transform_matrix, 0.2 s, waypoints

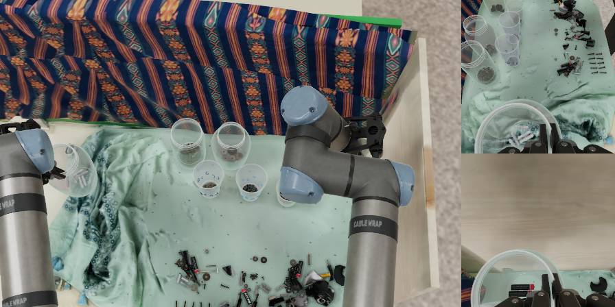R 522 -281 340, 0 -52 -85, -100 0 0, 6. L 447 358 364, 0 -52 -85, -100 0 0, 7. Camera 72 -32 1459, 38 3 -92, 8 -100 0
right matrix: -0.004 -1.000 0.000 0.522 -0.852 0.003 -0.523 -0.281 0.523 -0.002 -0.852 0.340; gripper: 0.006
left matrix: -0.002 -1.000 0.003 0.447 -0.853 0.000 -0.521 0.358 0.521 -0.004 -0.853 0.364; gripper: 0.007

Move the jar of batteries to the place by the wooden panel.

right matrix: 0.001 -1.000 0.001 0.523 -0.852 -0.001 -0.523 -0.281 0.523 -0.001 -0.852 0.316; gripper: 0.000
left matrix: 0.000 -1.000 0.004 0.447 -0.853 -0.002 -0.522 0.358 0.522 -0.004 -0.853 0.364; gripper: 0.000
